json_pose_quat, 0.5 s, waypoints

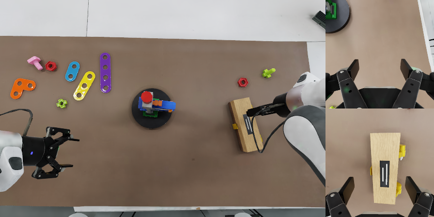R 544 -371 152, -3 11 -99, 18 -98 -11, 88. L 398 293 204, -13 -43 -90, -99 15 7, 79. Camera 459 9 765, 16 -2 -99, 0 -100 2
{"right": {"position": [0.544, -0.371, 0.152], "rotation": [0.055, -0.994, -0.091, 0.012], "gripper": 0.088}, "left": {"position": [0.398, 0.293, 0.204], "rotation": [0.193, 0.642, -0.732, 0.121], "gripper": 0.079}}

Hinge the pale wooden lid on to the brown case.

{"right": {"position": [0.535, -0.379, 0.203], "rotation": [0.096, -0.990, -0.100, 0.004]}, "left": {"position": [0.398, 0.294, 0.203], "rotation": [0.194, 0.643, -0.731, 0.121]}}
